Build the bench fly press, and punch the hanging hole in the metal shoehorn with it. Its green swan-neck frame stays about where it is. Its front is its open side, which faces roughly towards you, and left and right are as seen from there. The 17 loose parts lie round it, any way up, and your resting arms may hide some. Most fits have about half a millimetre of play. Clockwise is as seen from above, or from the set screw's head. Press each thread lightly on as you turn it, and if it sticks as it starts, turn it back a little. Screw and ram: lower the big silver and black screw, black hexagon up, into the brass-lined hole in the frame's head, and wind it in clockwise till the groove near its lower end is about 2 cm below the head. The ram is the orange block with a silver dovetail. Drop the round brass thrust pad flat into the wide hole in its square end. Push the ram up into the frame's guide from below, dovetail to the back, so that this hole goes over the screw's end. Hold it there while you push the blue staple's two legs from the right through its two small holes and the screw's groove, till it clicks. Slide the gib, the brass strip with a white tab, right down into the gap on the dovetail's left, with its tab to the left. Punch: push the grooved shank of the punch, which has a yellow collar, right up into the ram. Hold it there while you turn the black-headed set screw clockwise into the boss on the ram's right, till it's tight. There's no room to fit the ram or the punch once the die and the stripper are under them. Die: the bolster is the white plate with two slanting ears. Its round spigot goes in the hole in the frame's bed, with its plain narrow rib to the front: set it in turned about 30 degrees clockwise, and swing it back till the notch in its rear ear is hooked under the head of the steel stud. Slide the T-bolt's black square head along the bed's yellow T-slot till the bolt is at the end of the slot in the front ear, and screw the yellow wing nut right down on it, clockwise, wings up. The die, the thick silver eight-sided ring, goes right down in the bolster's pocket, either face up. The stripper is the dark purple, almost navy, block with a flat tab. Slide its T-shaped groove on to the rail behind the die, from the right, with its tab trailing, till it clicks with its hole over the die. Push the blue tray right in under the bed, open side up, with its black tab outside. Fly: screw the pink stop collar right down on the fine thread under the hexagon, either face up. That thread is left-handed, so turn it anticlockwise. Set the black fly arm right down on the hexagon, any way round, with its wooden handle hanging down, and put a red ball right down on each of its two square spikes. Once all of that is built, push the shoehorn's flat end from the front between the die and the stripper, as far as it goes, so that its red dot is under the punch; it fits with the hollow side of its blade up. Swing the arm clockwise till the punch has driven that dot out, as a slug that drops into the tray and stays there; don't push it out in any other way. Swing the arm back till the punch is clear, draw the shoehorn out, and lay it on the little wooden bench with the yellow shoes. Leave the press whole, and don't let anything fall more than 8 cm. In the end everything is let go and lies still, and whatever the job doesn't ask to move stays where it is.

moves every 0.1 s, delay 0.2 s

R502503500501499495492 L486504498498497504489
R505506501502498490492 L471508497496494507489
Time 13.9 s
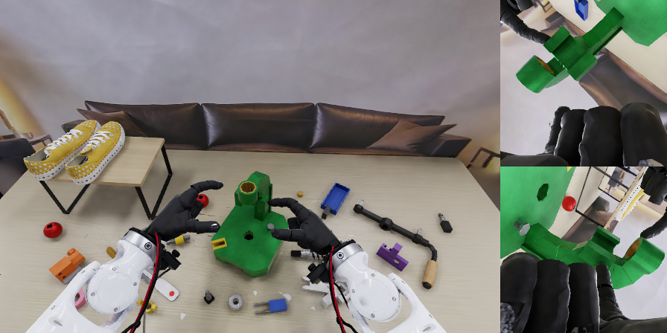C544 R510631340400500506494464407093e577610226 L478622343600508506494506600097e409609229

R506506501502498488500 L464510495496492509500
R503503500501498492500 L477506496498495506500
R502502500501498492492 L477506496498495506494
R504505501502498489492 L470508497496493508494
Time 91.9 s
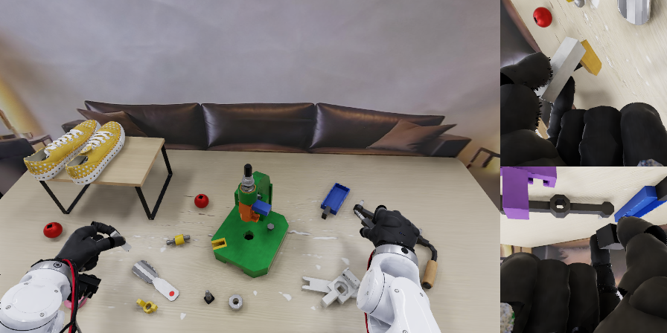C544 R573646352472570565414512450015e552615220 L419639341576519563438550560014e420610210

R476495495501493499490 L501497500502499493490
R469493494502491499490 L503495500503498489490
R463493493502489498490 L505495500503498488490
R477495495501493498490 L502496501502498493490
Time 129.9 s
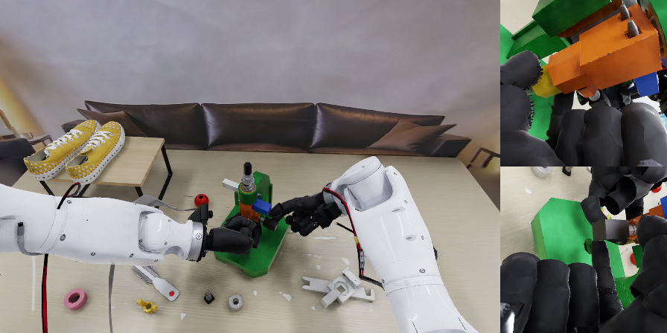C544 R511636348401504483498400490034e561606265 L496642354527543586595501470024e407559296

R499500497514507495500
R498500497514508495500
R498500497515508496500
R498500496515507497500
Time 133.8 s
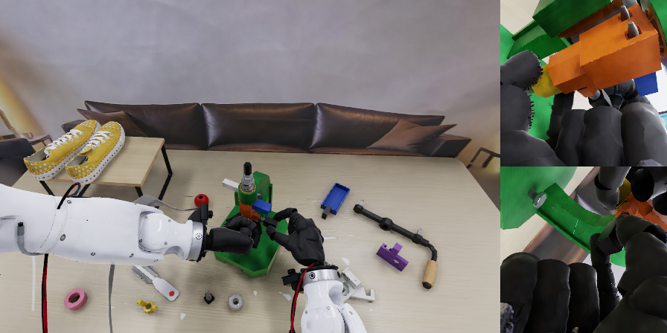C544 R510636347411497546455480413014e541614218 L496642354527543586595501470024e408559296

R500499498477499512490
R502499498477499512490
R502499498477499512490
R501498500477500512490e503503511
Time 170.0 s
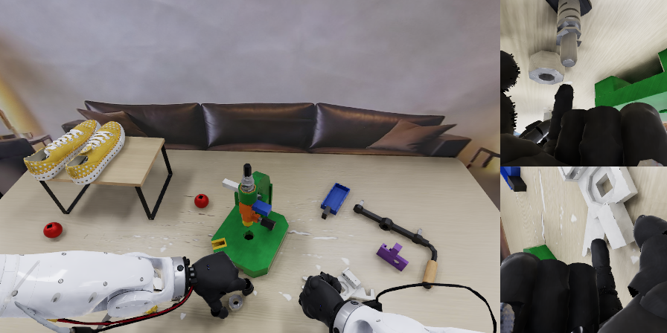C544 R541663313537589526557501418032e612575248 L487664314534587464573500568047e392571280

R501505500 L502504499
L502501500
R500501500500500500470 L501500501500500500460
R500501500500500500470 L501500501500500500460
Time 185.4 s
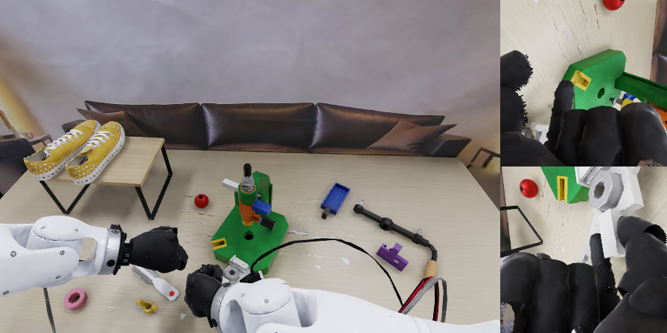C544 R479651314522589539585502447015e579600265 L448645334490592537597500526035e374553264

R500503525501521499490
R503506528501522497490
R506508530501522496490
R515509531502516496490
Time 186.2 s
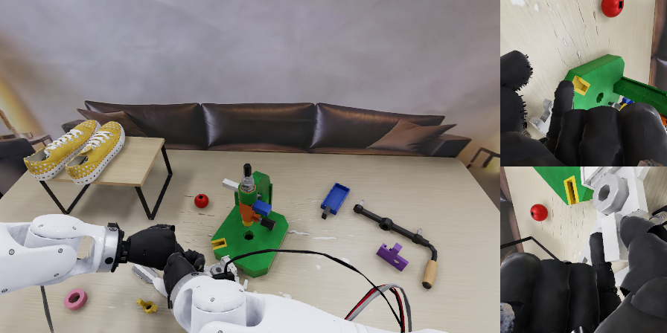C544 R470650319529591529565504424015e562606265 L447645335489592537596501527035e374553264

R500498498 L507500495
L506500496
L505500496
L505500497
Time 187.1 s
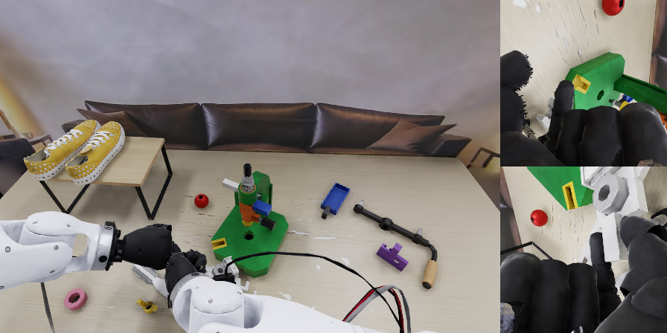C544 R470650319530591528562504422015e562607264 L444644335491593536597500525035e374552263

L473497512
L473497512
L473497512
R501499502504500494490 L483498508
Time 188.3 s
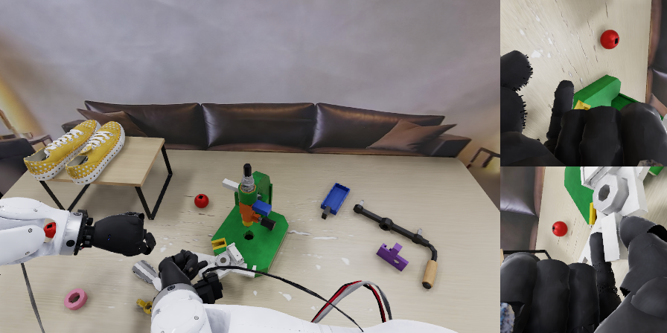C544 R472648322554572544563501422015e553606268 L428643342490593536597500525035e373551261

R510509514
R510507515
R510506515
R507503510
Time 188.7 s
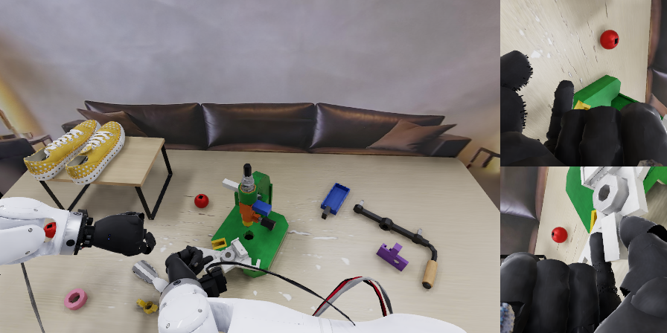C544 R475651327557568546563501422015e553605270 L428643342490593536597500525035e373551261

R507502508
R507502509
R508502510
R505502507
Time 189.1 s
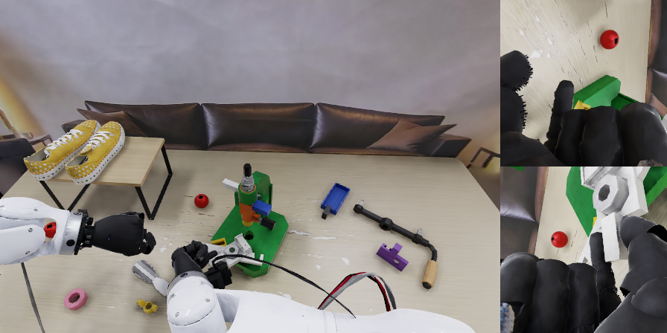C544 R477652331557568546563501422015e554604271 L428643342490593536597500525035e373551261

R504501506
R505501507
R506501508
R506502508
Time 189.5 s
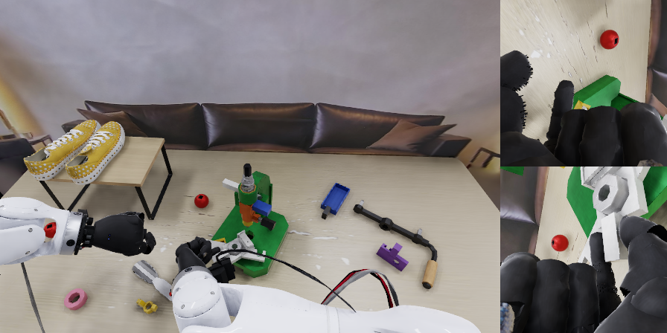C544 R478652334557568546563501422015e555603272 L428643342490593536597500525035e373551261

R505502506
R504501503
R503501502
R502501501
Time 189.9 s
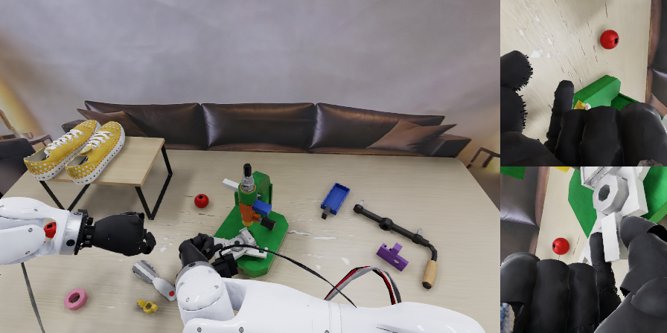C544 R479652336557568546563501422015e556603272 L428643342490593536597500525035e373551261

R502501501
R502501501
R502501501
R502501501
R502501501
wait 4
R501503501500501499490
R501506501500502499490
R501506501
R502504502
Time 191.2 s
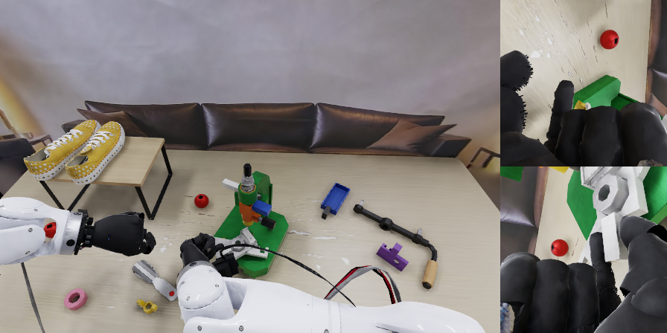C544 R480653336558568546562500422015e556603272 L428643342490593536597500525035e373551261

R500501503
R501500504
R502500505
R502500506
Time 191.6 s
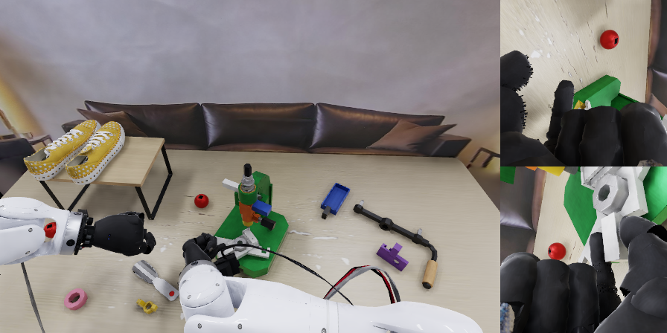C544 R481654337559567545561500421015e555603273 L428643342490593536597500525035e373551261

R502500505
R502499506
R502499506
R502499505
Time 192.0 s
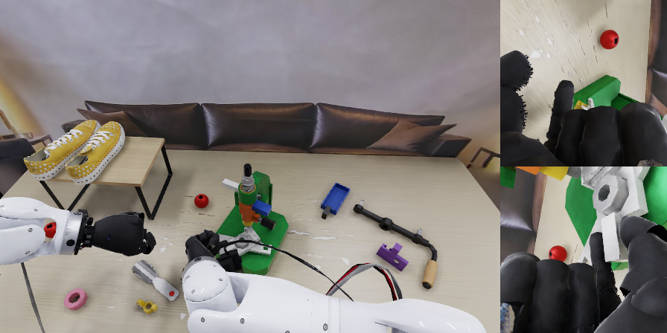C544 R482655340559567545561500421015e556602273 L428643342490593536597500525035e373551261

R503500505
R503500506
R502500506
R502500505
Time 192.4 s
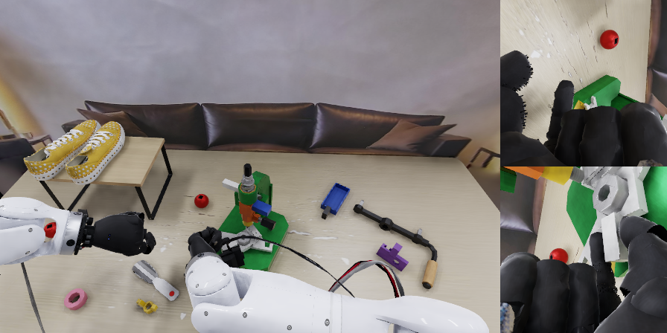C544 R484655342559567545561500421015e557601274 L428643342490593536597500525035e373551261

R502499506
R502499505
R502499505
R502500506
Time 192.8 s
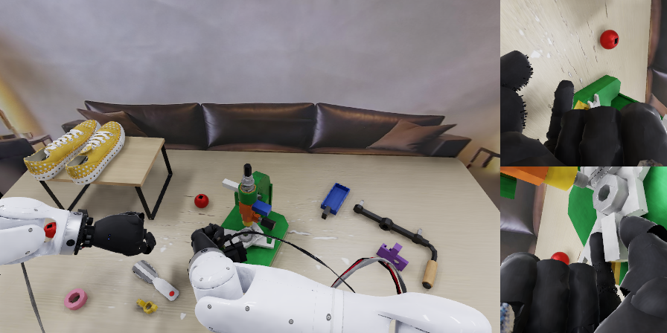C544 R485655344559567545561500421015e557601275 L428643342490593536597500525034e373551261

R502500506
R503500505
R503500505
R502500505
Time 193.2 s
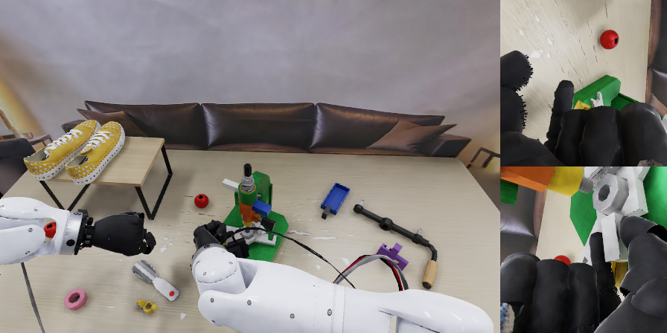C544 R486655347559567545561500421015e558600275 L428643342490593536597500525034e373551261

R500501503
R500502502
R499502501
R498503500
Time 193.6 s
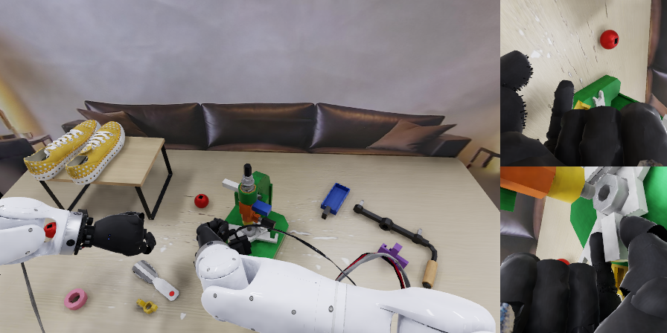C544 R487655348559567545561500420015e558600276 L428643342490593536597500525034e373551261

R498504499
R499505499
R499504498
R500500500
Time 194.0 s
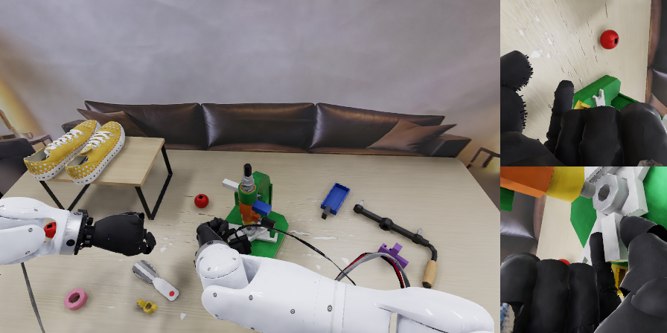C544 R487656349559567545561500420015e558600276 L428643342490593536597500525034e373551261

R500500500500500500490
hold
hold
hold
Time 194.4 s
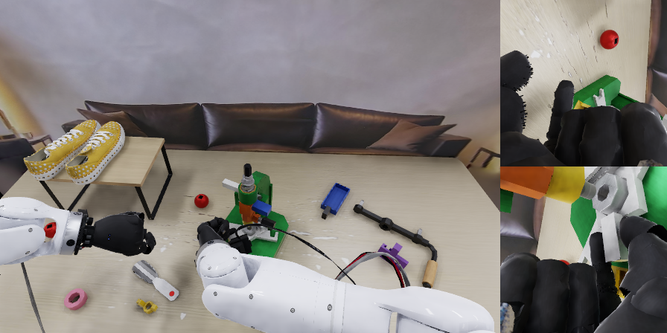C544 R487656349559567545560500420015e558600276 L428643342490593536597500525034e373551261

hold
R499500498
R498499497499500501490
R497499496
R498498497
R498499497
R498500498
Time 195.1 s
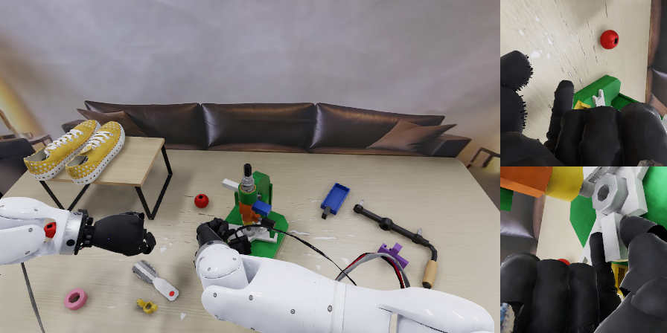C544 R487656349559568545560500420015e558600276 L428643342490593536597500525034e373551261

R499501498
R498501499
R499502499
R499502499
R498503499
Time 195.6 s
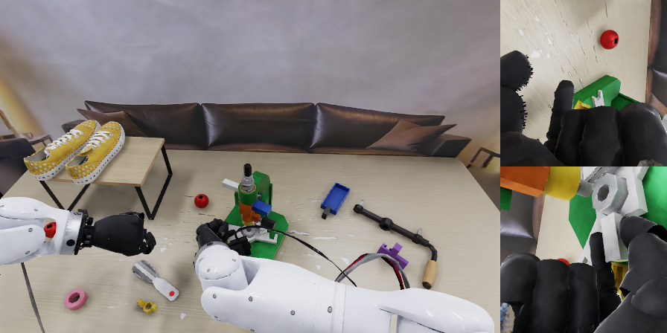C544 R487656348559568544560500420015e558600276 L428643342490593536597500525034e373551261

R498503500
R498502499
R499501499
R499501499
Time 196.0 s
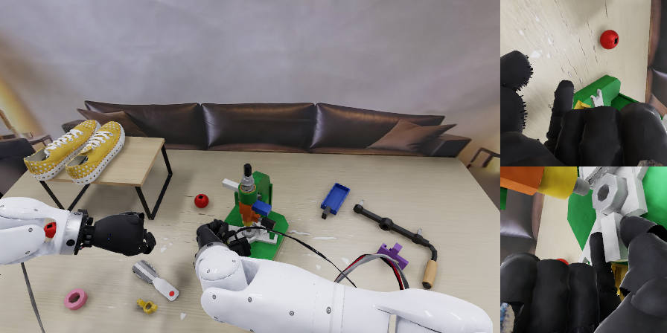C544 R487657348559568544560500420015e557600276 L428643342490593536597500525034e373551261

R499501499
R499501499
R499501499
R499501499
R500500500
hold
hold
hold
R500500500500500500514
R500500500500500500506
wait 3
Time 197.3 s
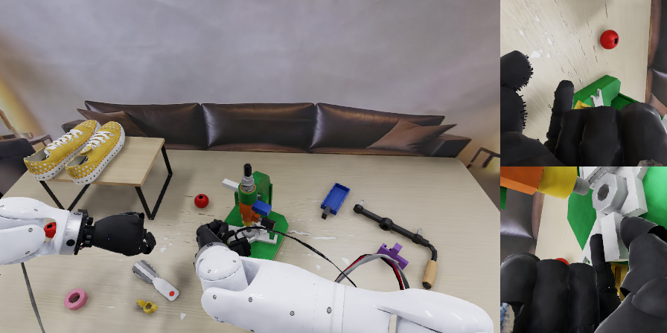C544 R486657348558568545560501420018e558600276 L428643342490593536597500525034e373551261

hold
R501500499500496500500
R502500497500491500500
R503499496500489499500
R503498497501489499500
R503498497501489500500
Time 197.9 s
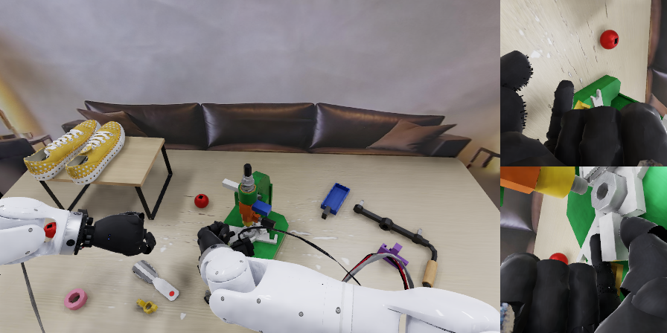C544 R487657347554568549567500425018e562599276 L428643342490593536597500525034e373551261

R504499497500489500500
R504499497500488500500
R504499497500488500500
R504499497501489499500
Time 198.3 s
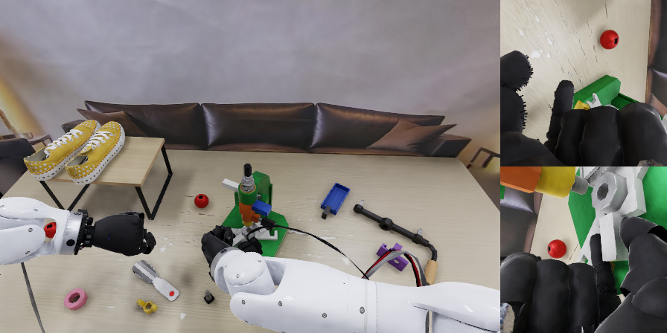C544 R488657346546568557578501437018e570596276 L428643342490593536597500525034e373551261

R504498498501489499500
R504499498500489500500
R505499499500489500500
R504499498501489499500
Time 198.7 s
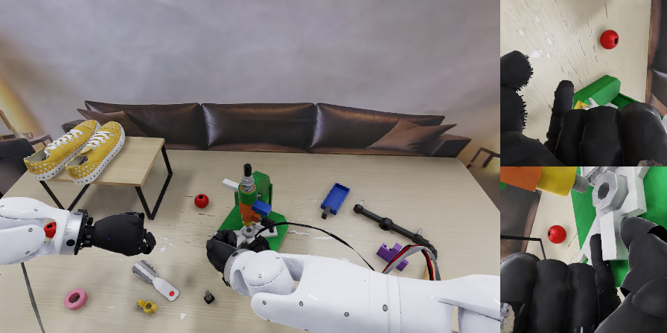C544 R489657345537568563586501449018e576593277 L428643342490593536597500525034e373551261

R504498498501489499500
R504498498500489500500
R505498500500490500500
R505499500501490500500
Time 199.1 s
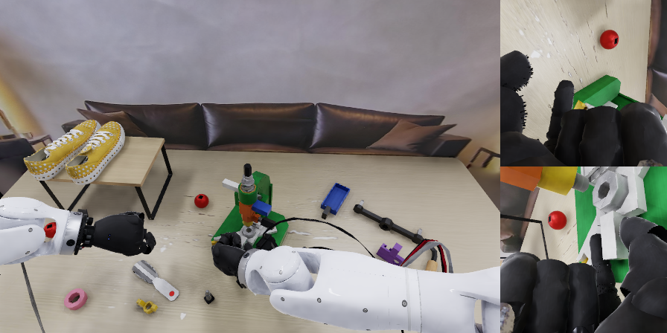C544 R491657344525568569594500466018e582588278 L428643342490593536597500525034e373551261

R500500500500500500500
R500500500500500500500
hold
R502500501
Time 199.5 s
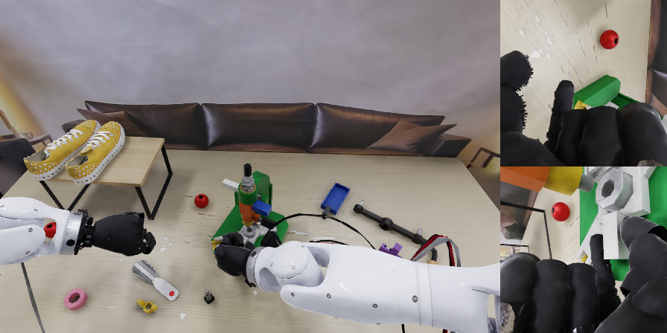C544 R491656343518568571597501474019e584585278 L428643342490593536597500525034e373551261

R502500502
R502500502
R502500502500500500511
R502500502500500500511
hold
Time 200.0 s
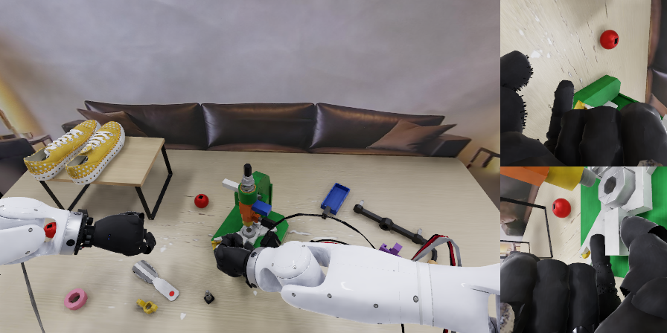C544 R490656343517568571597502476018e585585278 L428643342490593536597500525034e373551261

hold
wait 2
R497493495 L512502491
R494488490 L525504483
R493485487 L530505478500502499500
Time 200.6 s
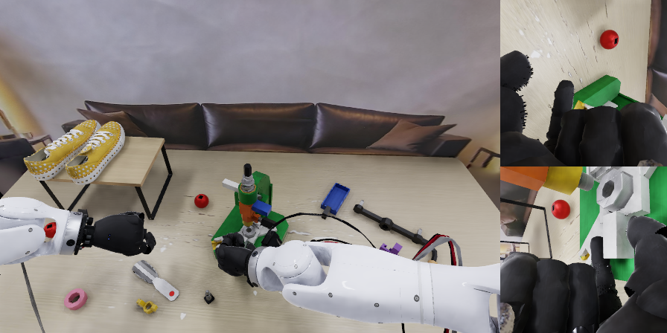C544 R491656343517568571597501476025e585585278 L429643342490593537597500526034e373551261

R507489495500497500500 L529505478
R521493502500493500500 L529505478
R529496507500493499500 L529505478499502500500
R530500506500492499500 L530505477
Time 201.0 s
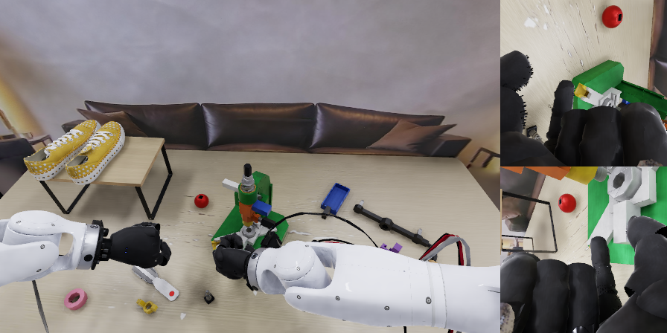C544 R490651340515569571597502478025e587583278 L439644336491592537597500525034e373551260

R532503505500489499500 L531505477
R535506506500490498500 L531505477
R527506497500490499505 L531505478499502499500
R517506487499488499505 L531505477
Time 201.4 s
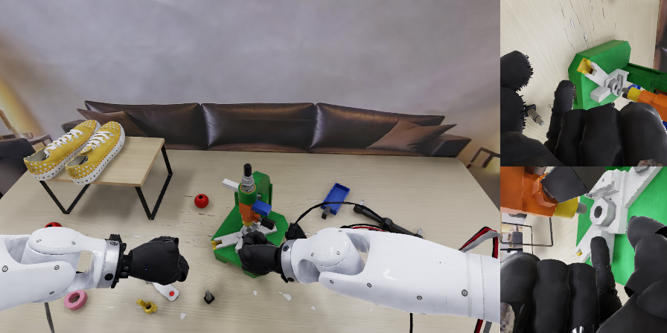C544 R503651342504569572600501494025e596576275 L451646327491592537597500524034e373553262

R513507483498488499500 L530505478500502500500
R504505477499489499500 L530505477e506513506
R495505470500490499500 L531505477499502500500e507515507
R489505466499490500500 L530504479
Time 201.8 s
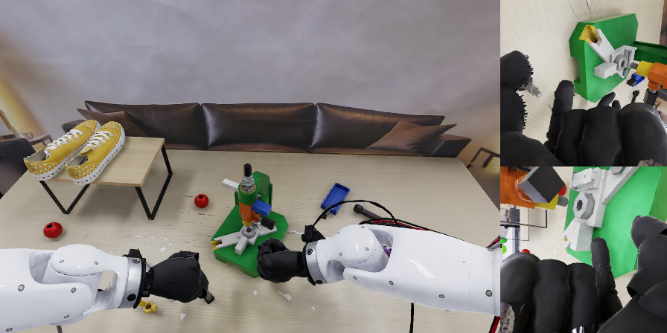C544 R510653337492570571599500510029e600572272 L463647319491592538598500522034e376556266

R493504478499493500500 L519502487
R494503482499495500500 L507500494
R492502482499496500500
R491502482499496500500
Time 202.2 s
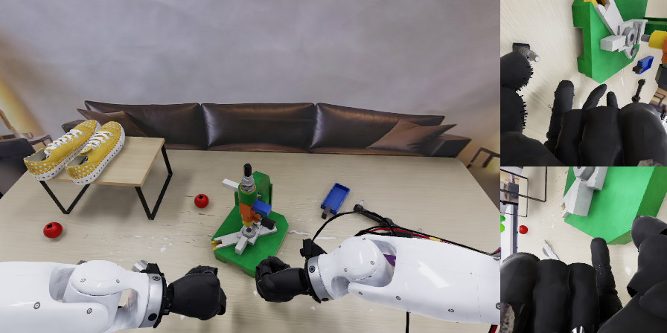C544 R507655327485570570598500522029e602572271 L472649313492593537598500521034e378560268

R494502485500497499500
R495502488500498499500
R495502489499498500500
R496502491
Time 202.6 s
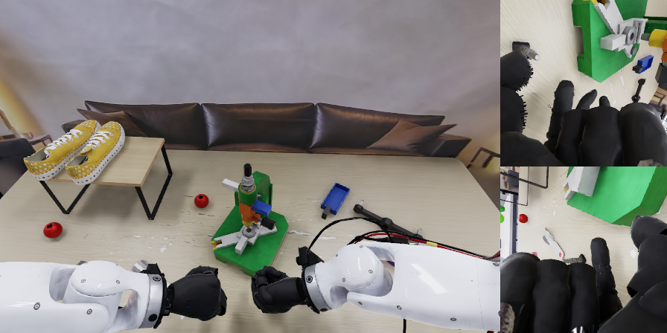C544 R505655322482570569597499526029e602572271 L472649313492593537598500520034e378560268

R496502490500498500500
R495502490
R496501491499498500500
R497501494
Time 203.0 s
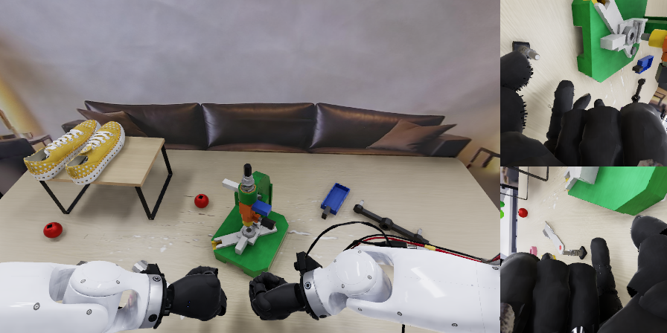C544 R503655319480570569596499528029e602572271 L472649313492593537598500521034e378560268

R498501497
R499500498
R499500498
R499501498
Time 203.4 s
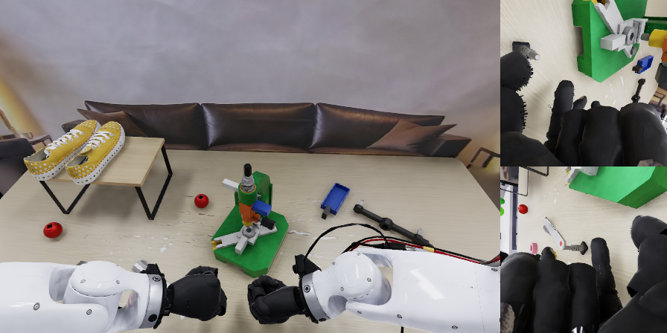C544 R503656317479571568596500530029e602572271 L472649313492593537598500521034e378560268

R499501498
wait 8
L500511503500500499492
L500519505500500499492
L499522504
L500514501
L500511500
